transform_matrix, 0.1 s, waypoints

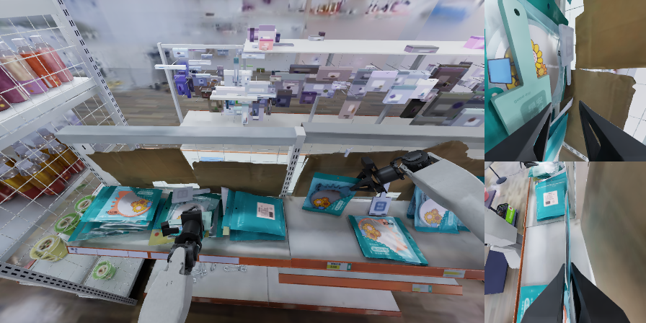R 564 -390 178, 2 72 -69, 97 -18 -15, 10. L 487 242 115, 88 10 -47, 47 3 88, 43. Base. Camera 155 59 723, 71 0 -70, 0 -100 0
right matrix: 0.231 0.973 0.022 0.564 0.669 -0.175 0.722 -0.390 0.706 -0.152 -0.692 0.178; gripper: 0.010
left matrix: -0.103 0.468 0.878 0.487 0.994 0.028 0.102 0.242 0.023 0.883 -0.468 0.115; gripper: 0.043
base: 0.000 0.000 0.000

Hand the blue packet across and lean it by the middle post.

right matrix: 0.234 0.972 0.017 0.564 0.680 -0.177 0.712 -0.390 0.695 -0.155 -0.702 0.178; gripper: 0.000
left matrix: -0.095 0.466 0.880 0.486 0.995 0.022 0.096 0.242 0.025 0.885 -0.465 0.115; gripper: 0.045
